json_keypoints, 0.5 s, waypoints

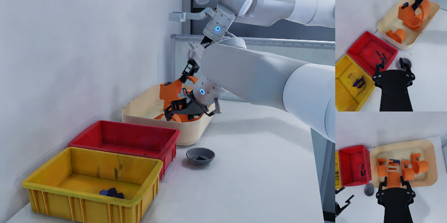R 621 -201 179, 48 3 -88, -7 -99 -8, 49. L 571 31 143, 54 -54 -64, -76 -64 -11, 51. Camera 339 814 453, 30 -89 -35, -95 -32 0
{"right": {"points": [563.1, -204.3, 284.5, 623.5, -166.3, 182.0, 618.4, -234.7, 176.8]}, "left": {"points": [506.1, 96.0, 219.4, 544.6, 8.1, 139.1, 598.4, 53.1, 146.6]}}

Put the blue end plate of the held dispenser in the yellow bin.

{"right": {"points": [496.4, -249.0, 272.6, 571.7, -182.4, 205.8, 579.6, -205.7, 196.6]}, "left": {"points": [506.1, 96.0, 219.4, 544.0, 7.6, 139.0, 599.0, 53.7, 146.6]}}
